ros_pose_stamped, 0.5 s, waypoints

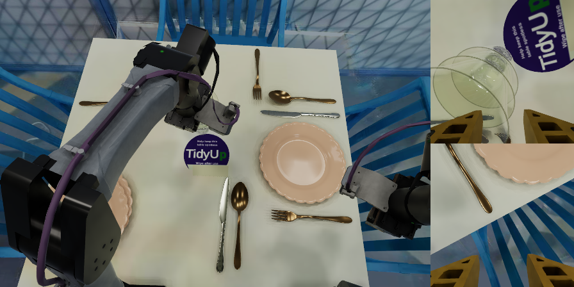R 191 -289 161, 16 -5 -98, 87 -46 17, 34. L 395 80 137, 21 -8 -98, -91 35 -22, 28. Camera 93 25 698, 38 1 -92, 2 -100 0
right_pose: {position: {x: 0.1908, y: -0.2886, z: 0.1606}, orientation: {x: 0.852, y: 0.516, z: 0.056, w: 0.066}}
right_gripper: {position: 0.0337}
left_pose: {position: {x: 0.3950, y: 0.0795, z: 0.1370}, orientation: {x: -0.565, y: 0.818, z: -0.091, w: 0.063}}
left_gripper: {position: 0.0280}

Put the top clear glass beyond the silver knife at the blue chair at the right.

right_pose: {position: {x: 0.1907, y: -0.2884, z: 0.1606}, orientation: {x: 0.852, y: 0.516, z: 0.057, w: 0.066}}
left_pose: {position: {x: 0.3938, y: 0.0795, z: 0.1332}, orientation: {x: -0.570, y: 0.815, z: -0.087, w: 0.060}}
left_gripper: {position: 0.0275}
